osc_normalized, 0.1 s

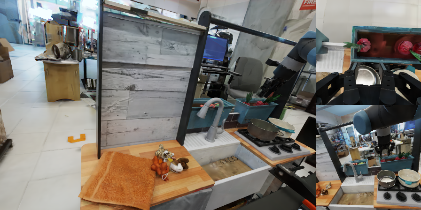R 755 -325 348, 32 2 -95, 10 -100 2, 40. Camera 268 480 504, 84 -39 -37, -36 -92 15

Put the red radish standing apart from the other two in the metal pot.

[0.024, 0.020, 0.026, 0.001, -0.022, -0.031, 0.07]
